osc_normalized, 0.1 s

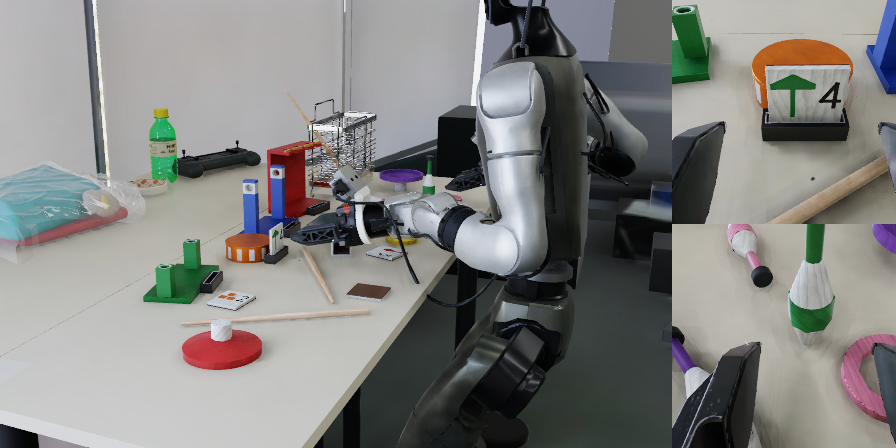R 167 -324 47, 94 0 -34, 0 -100 -1, 48. L 303 91 52, 97 4 -24, 4 -100 -1, 67. Camera -159 1178 400, 34 -90 -27, -93 -35 0

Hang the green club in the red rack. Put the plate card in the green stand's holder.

[0.000, 0.000, 0.000, 0.000, 0.000, 0.000, -0.14, 0.002, -0.001, -0.004, 0.000, 0.000, 0.000, -0.59]
